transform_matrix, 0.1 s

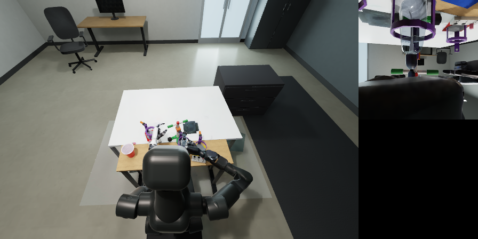R 445 -70 207, 85 40 -33, -43 90 -1, 57, tips -55 85 167, -60 158 180, -50 91 113, -69 94 108, -86 95 101. L 556 90 231, 54 -82 -18, 78 40 48, 44, tips -5 113 152, -4 179 160, 16 107 102, 27 112 103, 43 113 105. Camera -95 -35 1141, 63 1 -78, 2 -100 0
right matrix: -0.298 -0.427 0.854 0.445 -0.148 0.904 0.401 -0.070 -0.943 -0.007 -0.332 0.207; gripper: 0.057; thumb: -0.055 0.085 0.167; index: -0.060 0.158 0.180; middle: -0.050 0.091 0.113; ring: -0.069 0.094 0.108; little: -0.086 0.095 0.101
left matrix: 0.326 0.776 0.540 0.556 0.402 0.403 -0.822 0.090 -0.856 0.485 -0.181 0.231; gripper: 0.044; thumb: -0.005 0.113 0.152; index: -0.004 0.179 0.160; middle: 0.016 0.107 0.102; ring: 0.027 0.112 0.103; little: 0.043 0.113 0.105

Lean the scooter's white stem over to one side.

right matrix: -0.307 -0.421 0.854 0.445 -0.145 0.907 0.395 -0.071 -0.940 -0.003 -0.340 0.207; gripper: 0.062; thumb: -0.055 0.086 0.167; index: -0.060 0.157 0.180
left matrix: 0.326 0.777 0.538 0.556 0.402 0.401 -0.823 0.087 -0.855 0.485 -0.182 0.231; gripper: 0.050; thumb: -0.005 0.114 0.152; index: -0.004 0.178 0.160
